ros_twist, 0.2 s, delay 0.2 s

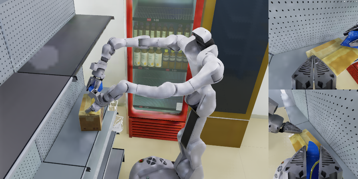R 535 -322 228, 57 33 -76, 49 -87 -1, 60. L 609 -167 172, 47 -53 -71, -75 -66 0, 0. Base. Camera 838 1252 1315, -32 -76 -56, -92 38 0

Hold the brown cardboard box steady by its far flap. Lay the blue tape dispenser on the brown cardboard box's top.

right_twist: {linear: {x: 0.025, y: 0.110, z: -0.022}, angular: {x: -0.03, y: 0.02, z: 0.49}}
right_gripper: {position: 0.019}
left_twist: {linear: {x: 0.000, y: 0.000, z: 0.000}, angular: {x: 0.00, y: 0.00, z: 0.00}}
left_gripper: {position: 0.000}
cmd_vel: {linear: {x: 0.000, y: 0.000}, angular: {z: 0.00}}
